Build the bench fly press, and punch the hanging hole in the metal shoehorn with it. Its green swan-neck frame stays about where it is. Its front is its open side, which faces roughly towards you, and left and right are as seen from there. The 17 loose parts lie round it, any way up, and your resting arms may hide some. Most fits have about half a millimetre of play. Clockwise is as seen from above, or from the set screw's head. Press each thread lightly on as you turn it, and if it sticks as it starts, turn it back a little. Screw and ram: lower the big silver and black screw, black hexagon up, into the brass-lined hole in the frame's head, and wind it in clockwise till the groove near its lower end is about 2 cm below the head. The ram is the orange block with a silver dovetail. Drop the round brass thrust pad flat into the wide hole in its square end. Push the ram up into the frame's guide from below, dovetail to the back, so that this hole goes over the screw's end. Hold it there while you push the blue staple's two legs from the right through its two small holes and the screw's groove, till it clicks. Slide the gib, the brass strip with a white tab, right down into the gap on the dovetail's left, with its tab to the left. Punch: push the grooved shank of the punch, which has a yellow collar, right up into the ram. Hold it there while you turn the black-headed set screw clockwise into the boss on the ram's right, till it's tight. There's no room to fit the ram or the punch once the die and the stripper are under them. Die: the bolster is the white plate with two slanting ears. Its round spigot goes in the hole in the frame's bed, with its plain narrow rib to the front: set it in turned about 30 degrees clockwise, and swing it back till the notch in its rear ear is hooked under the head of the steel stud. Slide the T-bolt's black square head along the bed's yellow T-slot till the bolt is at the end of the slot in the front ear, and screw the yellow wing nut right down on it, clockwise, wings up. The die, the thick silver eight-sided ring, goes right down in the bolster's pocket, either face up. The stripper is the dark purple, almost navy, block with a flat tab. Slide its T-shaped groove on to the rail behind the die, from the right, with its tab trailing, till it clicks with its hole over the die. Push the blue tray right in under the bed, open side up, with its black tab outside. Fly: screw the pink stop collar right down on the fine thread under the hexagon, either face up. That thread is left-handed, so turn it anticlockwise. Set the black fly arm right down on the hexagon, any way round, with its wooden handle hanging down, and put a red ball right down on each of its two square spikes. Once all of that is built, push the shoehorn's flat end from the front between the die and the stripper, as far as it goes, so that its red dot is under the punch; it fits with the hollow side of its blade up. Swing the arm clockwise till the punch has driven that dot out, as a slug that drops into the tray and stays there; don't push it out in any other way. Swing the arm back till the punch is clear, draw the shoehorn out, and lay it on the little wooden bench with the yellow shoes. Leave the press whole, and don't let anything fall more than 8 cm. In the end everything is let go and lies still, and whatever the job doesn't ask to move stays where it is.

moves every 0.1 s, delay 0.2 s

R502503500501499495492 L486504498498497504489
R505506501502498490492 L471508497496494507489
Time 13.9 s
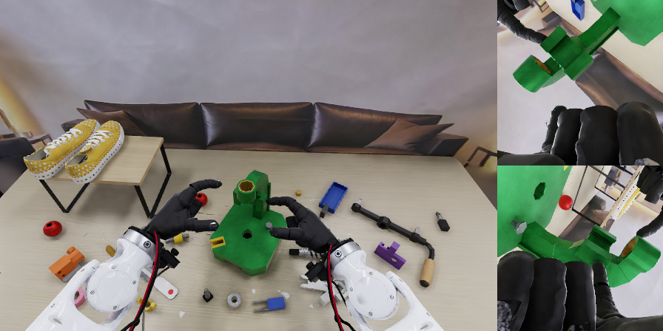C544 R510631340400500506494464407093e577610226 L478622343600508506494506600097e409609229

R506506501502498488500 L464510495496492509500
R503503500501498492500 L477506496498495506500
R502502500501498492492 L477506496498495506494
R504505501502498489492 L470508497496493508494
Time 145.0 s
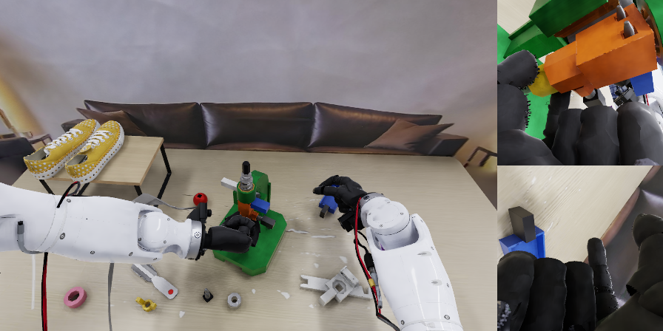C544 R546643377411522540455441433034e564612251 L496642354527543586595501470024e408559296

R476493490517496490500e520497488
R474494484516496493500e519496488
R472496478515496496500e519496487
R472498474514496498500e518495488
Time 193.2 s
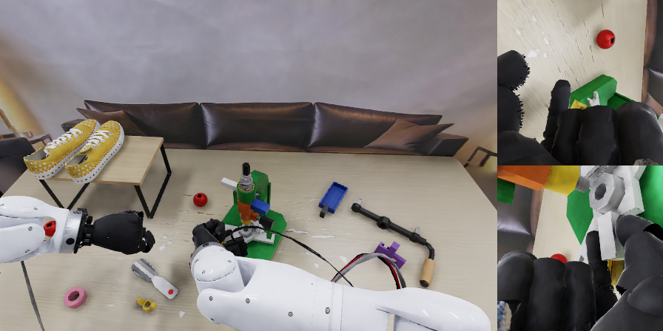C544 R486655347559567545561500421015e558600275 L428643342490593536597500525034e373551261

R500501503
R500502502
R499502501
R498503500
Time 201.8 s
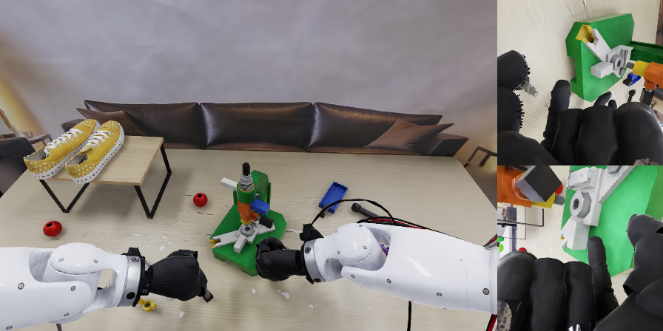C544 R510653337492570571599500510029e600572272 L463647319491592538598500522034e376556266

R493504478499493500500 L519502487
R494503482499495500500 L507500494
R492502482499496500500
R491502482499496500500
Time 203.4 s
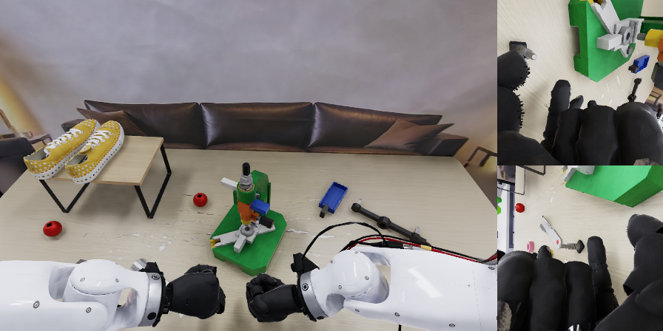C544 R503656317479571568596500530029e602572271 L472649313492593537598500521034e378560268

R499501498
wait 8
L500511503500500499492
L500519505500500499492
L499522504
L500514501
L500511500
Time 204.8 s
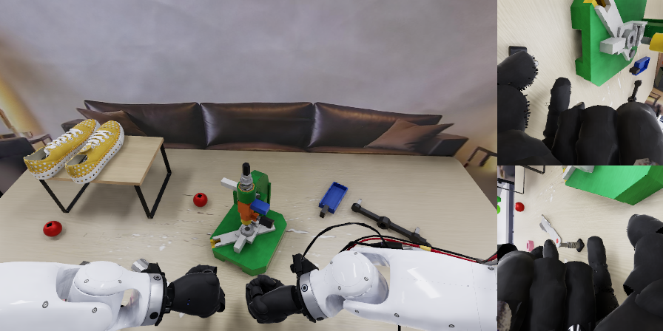C544 R502656317479571568596500530029e602573271 L472653314493592537598499521027e379562269

L500511501
L499512501
L500510501
L500509500
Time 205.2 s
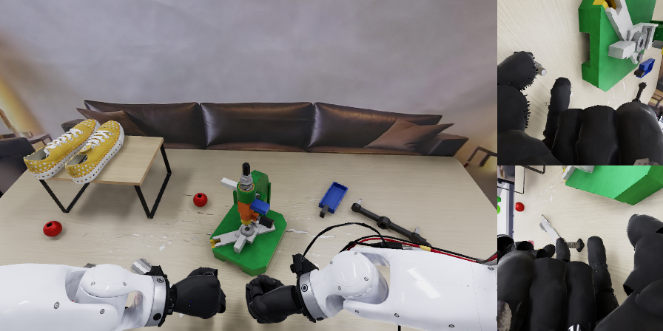C544 R502656317479571568596500530029e602573271 L472657315493593537598499521027e381564271

L500509500
L500509500
L500509500
L500506499
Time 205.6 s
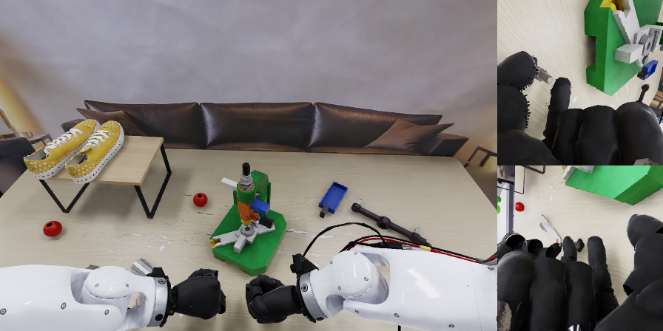C544 R502656317479571568596500530029e602573271 L472660316493593537598499521027e382565272

L500503499
L501501499500500500474
L501501499500500500474
hold
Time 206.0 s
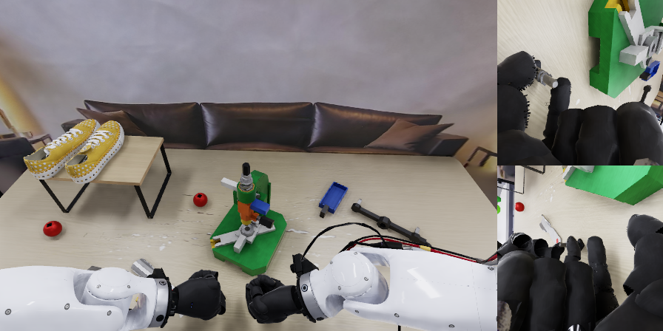C544 R502656317479571568595500530029e602573271 L472662316493593537598499521027e383566272

hold
hold
hold
hold
hold
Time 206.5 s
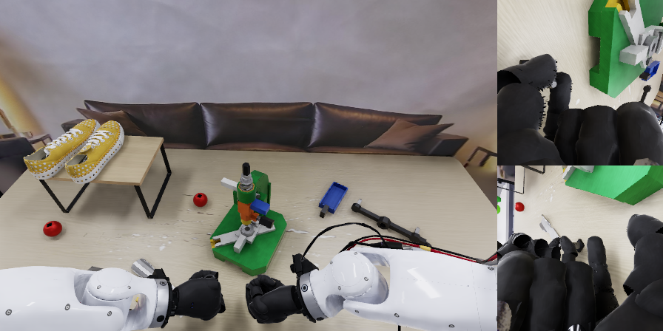C544 R502656317479571568595500530029e602573271 L472662316493593537598499521004e382566272

hold
L499486500
L499472499500499500499
L498472499501491499499
L498479496501484499499
L498491492499482498499
L499497492499482498499
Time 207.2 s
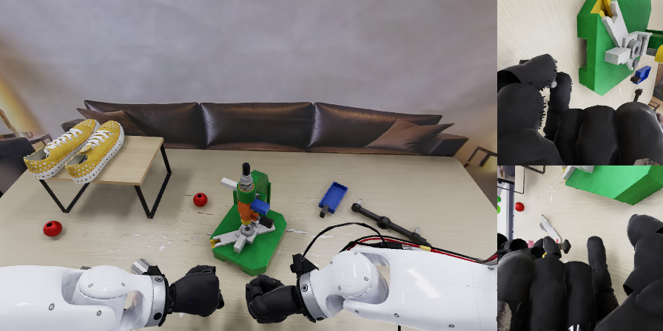C544 R502656317479571568595499530029e602573271 L471654315489592536596500530004e380563270

L497501497500481499499
L500500500500482498499
L500500505500482498499
L499500510500481498499
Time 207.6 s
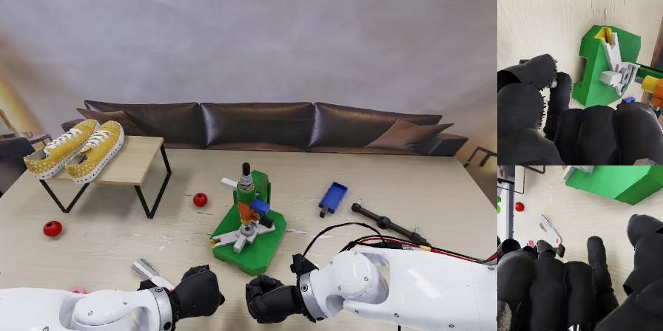C544 R502656317479571568595499530029e602573271 L469653313481593533585499552004e380566268

L500500516500481498499
L499501522500482498499e513517505
L499500528500482498499e514517506
L498501531500480499499
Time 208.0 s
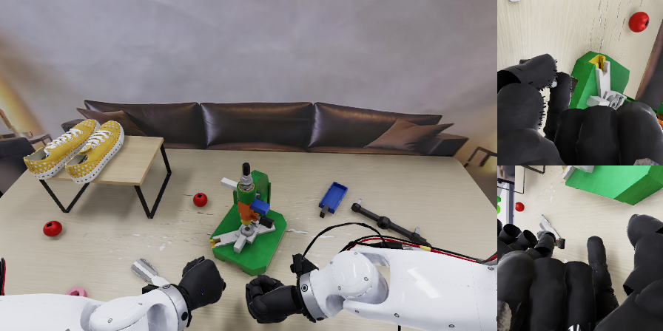C544 R502656317479571568595499530029e602573271 L468654318474593525565497576004e385572271

L499499535501482499499
L500499533501485499499
L498499529501488499499
L499499523501491499499
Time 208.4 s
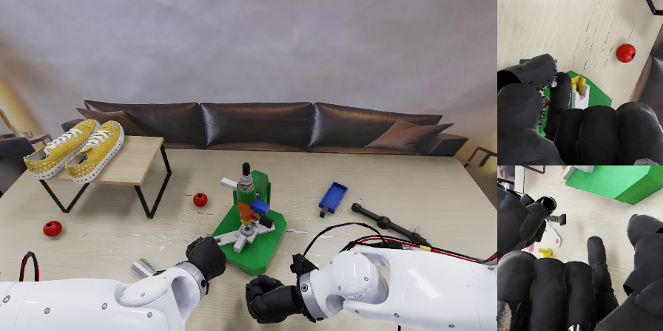C544 R502656317479571568595499530029e602573271 L467655328470594518546497589004e390577274

L498499520501492499499
L500499516500493499499
L499499514500495500499
L500498512501496500499
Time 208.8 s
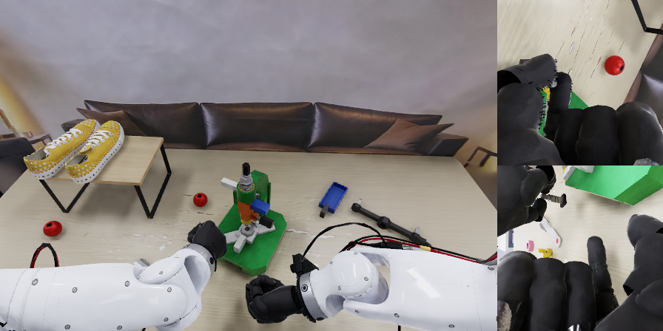C544 R502656317479571568595499530029e602573271 L466655338469594515533496594004e396580278

L499498511501496500499
L500498510500496499499
L499498510500496499499
L499497511501497499499
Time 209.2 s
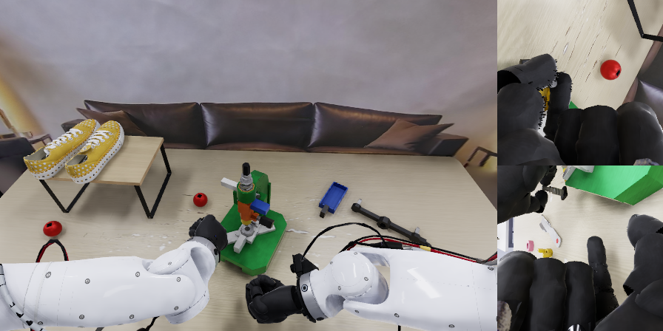C544 R502656317479571568595499530029e602573271 L466656342468594512527497596004e399581279

L499497508
L500497505
L500498503
L500498502
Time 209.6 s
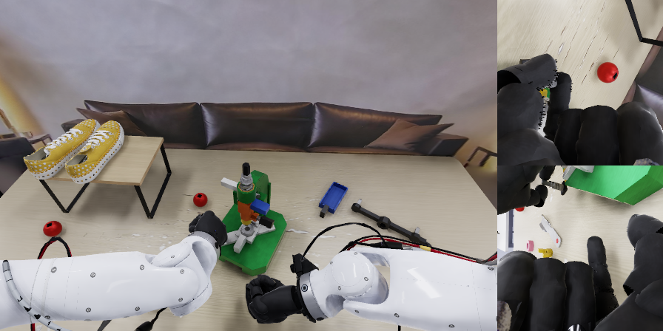C544 R502656317479571568595499530029e602573271 L466656344468594511524497597004e400581280

L500498502
L500498502
L500498502
L500498502
L500498502
L500499502
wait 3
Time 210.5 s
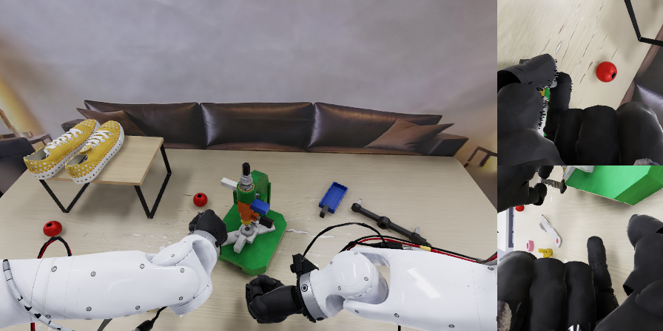C544 R502656317479571568595499530029e602573271 L466655345469594511523496597004e400581280

hold
L503499501501505500499
L505498501502510499499
L503499500501508500499
L502501500500505500499
L505500501
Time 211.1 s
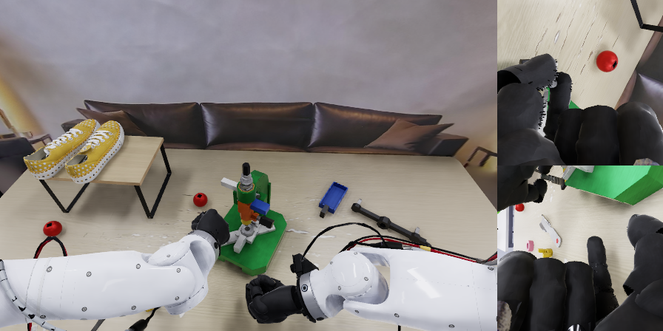C544 R502656317479571568595499530029e602573271 L468654345471594516531494595004e398581280

L503501501
L504501502501500499499
L505500502
L505500501501500498499
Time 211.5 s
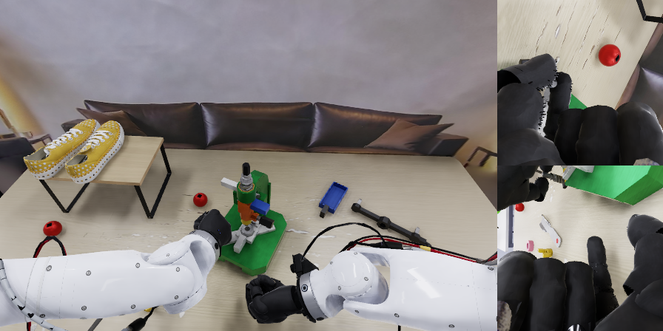C544 R502656317479571568595499530029e602573271 L470655346472594517534494594004e398580280

L506499501501500497499
L505499501501501496499
L506499501501501496499
L505499500501500496499
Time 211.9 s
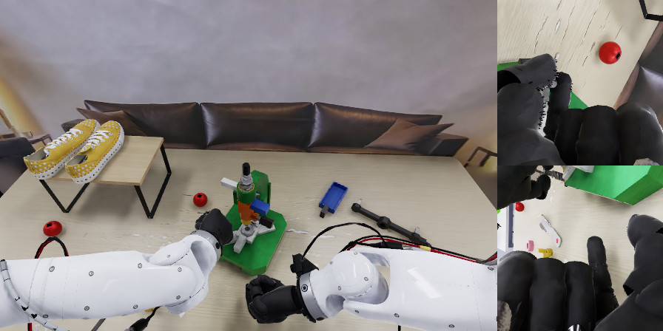C544 R502656317479571568595499530029e602573271 L471655346474595517534492594004e399581280

L505499500502500496499
L505499500502500495499
L505500500501501495499
L504500500501501496500
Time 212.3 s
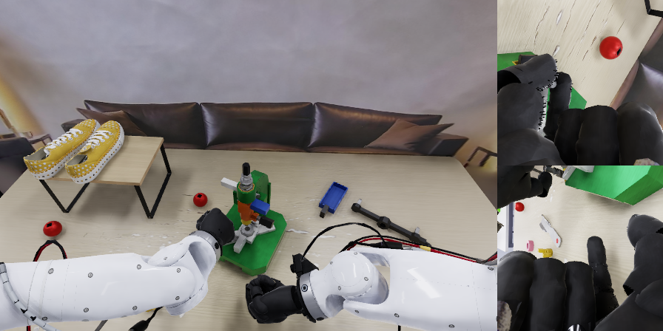C544 R502656317479571568595499530029e602573271 L473655347480596520533488594004e399582279

L504500500501500496500
L505501500501500495500
L505501499501500495500
L500500500500500500500
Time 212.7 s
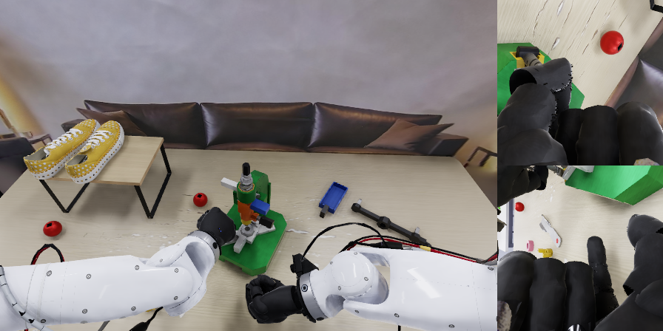C544 R502656317479571568595499530030e602573271 L474654348486597521532484593000e398583278

L500500500500500500500
hold
hold
hold
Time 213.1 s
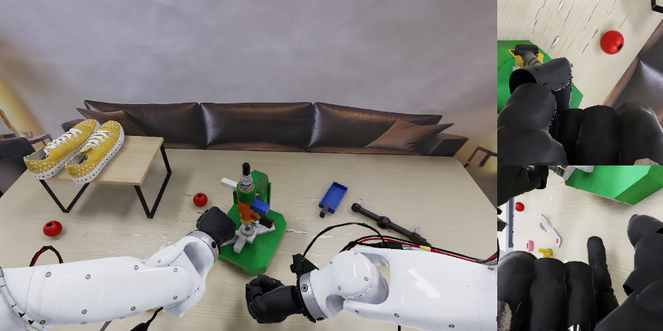C544 R502656317479571568595499530030e602573271 L474654348487597522531483593000e398583277

hold
L501500499500500500514
L500500499500500500509
L500502497499501500515
L500503496499501500513
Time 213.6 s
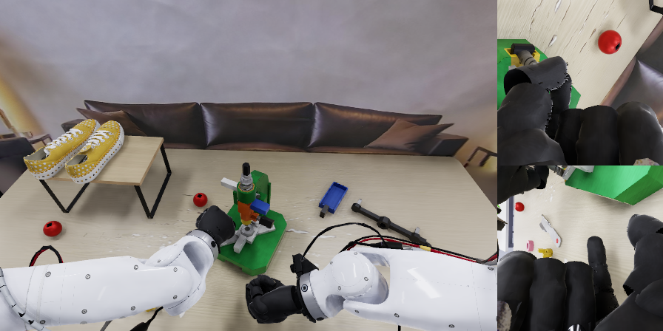C544 R502656317479571568595499530030e602573271 L474654349488597523531482594000e398583277

L501503495499501500517
L501503495499501500513
L502503495499501500509
L503503495499501500505
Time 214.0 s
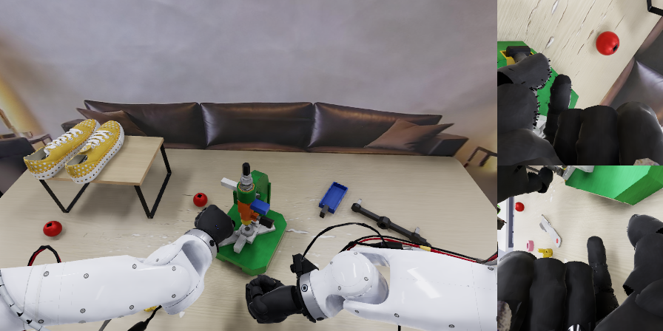C544 R502656317479571568595499530030e602573271 L473653349487597523530482594013e397583277

L503503495
L503503495
L502502496
L502502496
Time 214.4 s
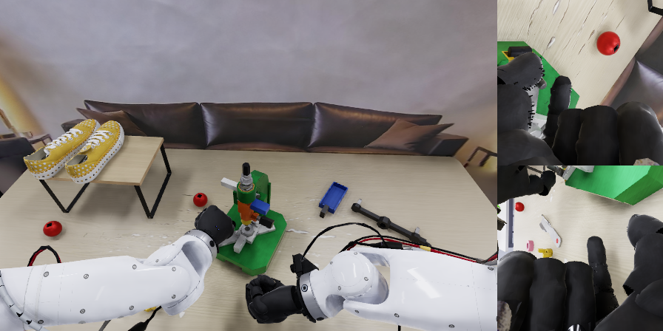C544 R502656317479571568595499530030e602573271 L473654349488597523531482593020e397583277

L501502497
L501502497
L501502497
L501501498
hold
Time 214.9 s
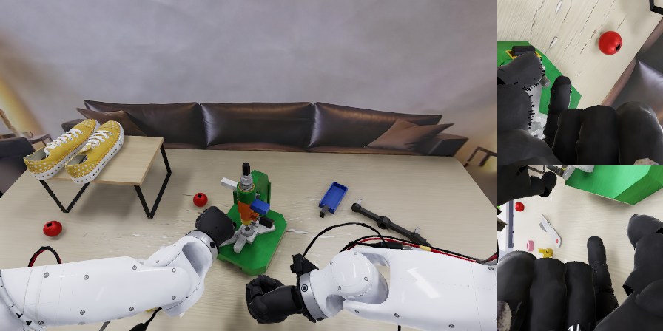C544 R502656317479571568595499530030e602573271 L473654348488597522531482593020e397583277

hold
hold
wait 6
L499501499497493502500
L499502499495487504500
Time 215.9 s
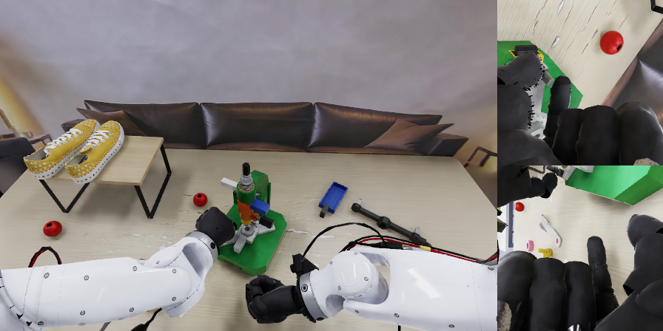C544 R502656317479571568595499530030e602573271 L474654348488597522531483593020e398583277

L503498501495485505500
L502497503495484505500
L502497503495484505500
L501498503495484505500
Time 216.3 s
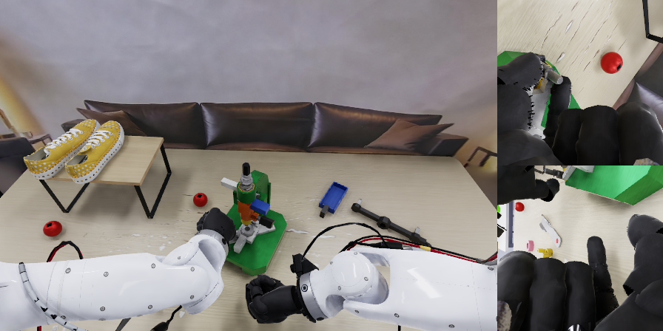C544 R502656317479571568595499530030e602573271 L473656346479597512517491598020e403584280

L502498503495484505500
L501498504495484505500
L501498504497491503500
L501498506500497501500
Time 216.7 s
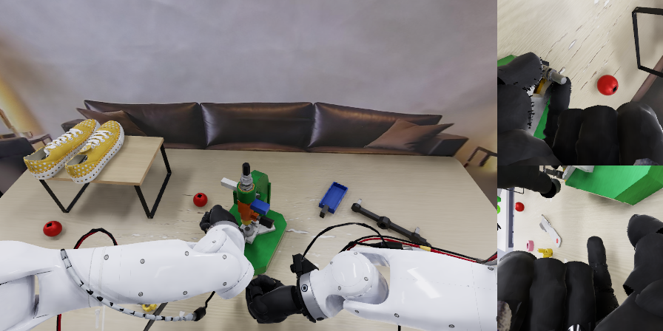C544 R502656317479571568595499530030e602573271 L473656345469595496491502600021e415586286

L500500500500500500500
L500500500500500500500
L499502502
L499501502
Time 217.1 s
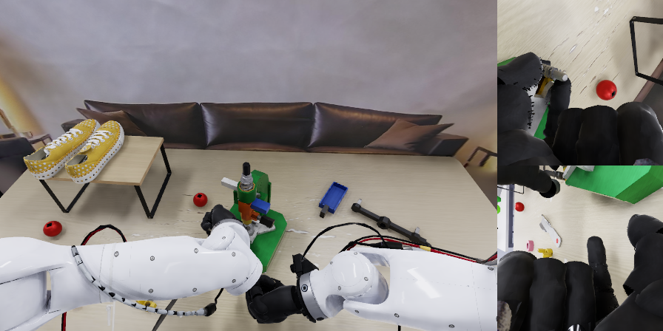C544 R502656317479571568595499530030e602573271 L473655345468595494488503599021e418586287

hold
hold
L499499501500500498500
L498498502501499497500
L496498502502499494500
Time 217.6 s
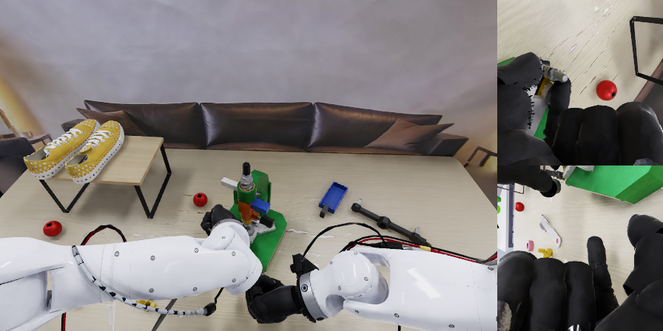C544 R502656317479571568595499530030e602573271 L473656345468595494488503599021e417586287

L496498503503500492500
L493499502503499492500
L494499502503499491500e484509484
L496499501501499495500e490508488
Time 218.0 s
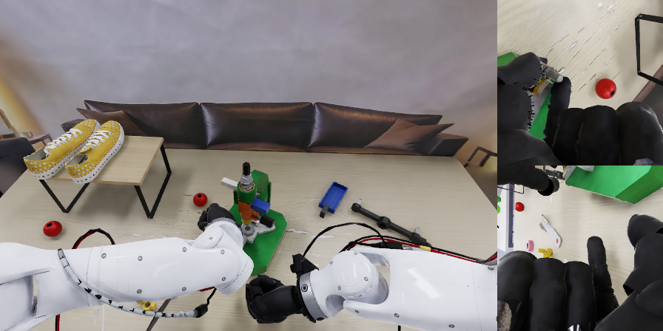C544 R502656317479571568595499530030e602573271 L472655346477597497488501599021e413586285

L497501499
hold
hold
hold
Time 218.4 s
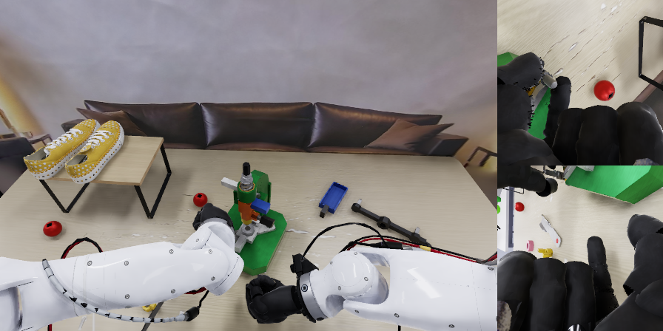C544 R502656317479571568595499530030e602573271 L471655346482598498487500599021e410588281

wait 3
L500500501500500500477
L500500501500500500477
hold
hold
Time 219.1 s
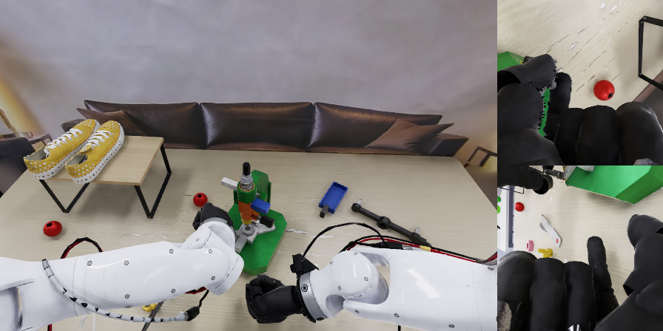C544 R502656317479571568595499530030e602573271 L471655346482598498487500599004e410588281

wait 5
L500500500500504500499
L500500500501507500499
L499499500501508500499
L499500500500508500499
L500500500501506499499
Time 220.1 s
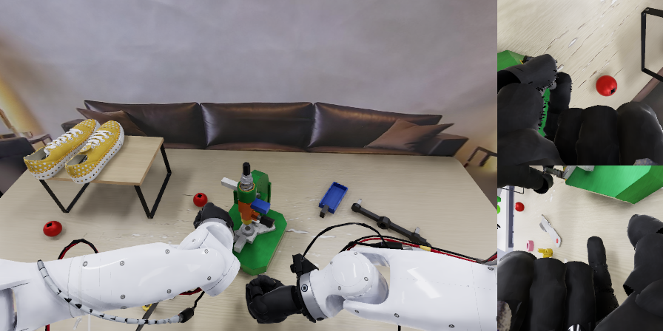C544 R502656317479571568595499530030e602573271 L472655347483598499492500600004e409588281

L500499500501504499499
L502499500501502498499
L503499501501501497499
L504499501501500496499
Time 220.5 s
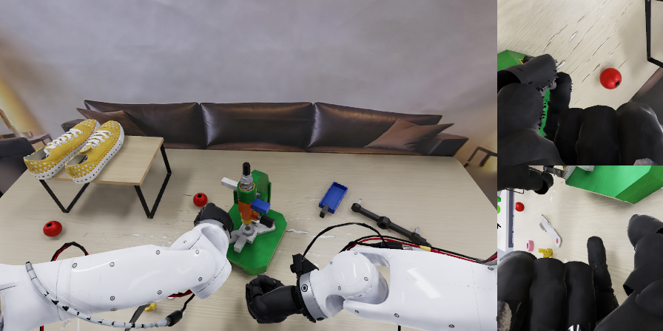C544 R502656317479571568595499530030e602573271 L472655347484599502502499600004e405587279

L503500501501500496500
L503500500501500496500
L502501499501500496500
L503501499501500496500
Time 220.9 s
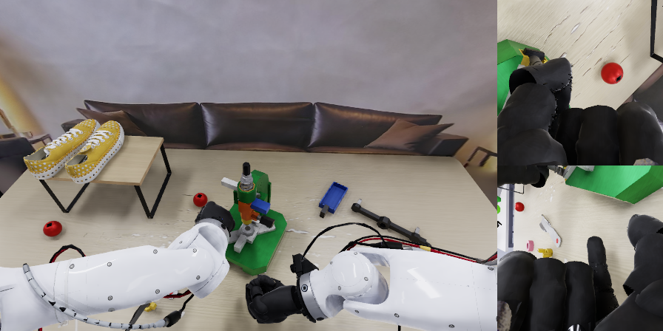C544 R502656317479571568595499530030e602573271 L474655348489599504502497600000e405588278

L503502499501500496500
L500500500500500500500
L500500500500500500500
hold
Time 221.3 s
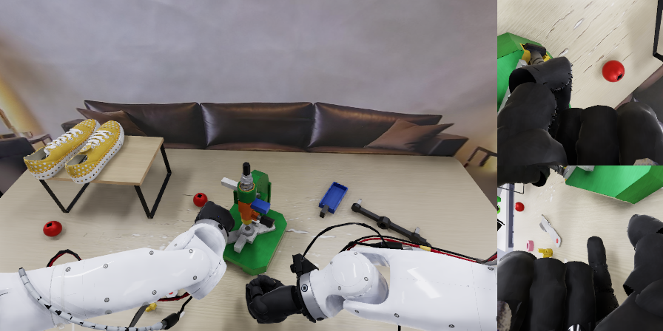C544 R502656317479571568595499530030e602573271 L474655348494600505501495600000e404589277

hold
hold
hold
L500500499500500500514
